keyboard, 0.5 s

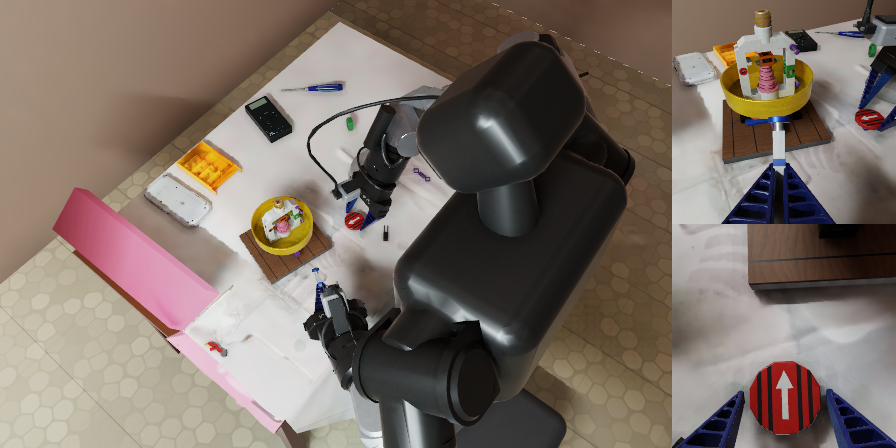R 39 1130 673, -39 87 -30, -56 3 83, 59. L -37 1020 446, -36 26 90, 93 0 37, 8. Camera 1153, -1 86 50, 100 1 0

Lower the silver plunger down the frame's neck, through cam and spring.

R> d5 r29 w1 x2 L> x8
